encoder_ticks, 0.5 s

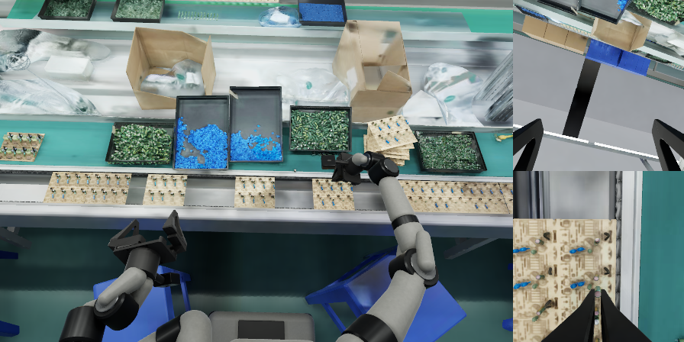R joints -61 38 -47 -61 4 5 -80, 567 -227 27, 0 37 -93, 100 1 0, 5. L joints 32 75 126 -135 21 -46 -84, 277 255 380, 93 3 -37, -15 94 -30, 89. Camera 42 46 1064, 47 0 -88, 3 -100 2
1359,2484,1509,1353,2089,2100,1139,5,2408,2901,3486,511,2286,1523,1089,89

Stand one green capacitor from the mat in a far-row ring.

1371,2485,1501,1350,2086,2097,1157,0,2408,2901,3486,511,2286,1523,1089,89
